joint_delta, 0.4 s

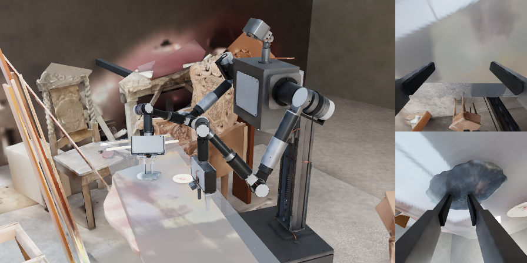R joints 147 -104 -104 -55 25 97 134, 587 20 20, 12 41 -90, -96 29 0, 23. L joints -117 -89 102 -113 -10 140 -18, 464 411 49, -2 -1 -100, 0 -100 1, 82. Camera 943 1681 829, -32 -88 -34, -94 34 0

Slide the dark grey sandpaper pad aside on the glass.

R511493469521528462521499
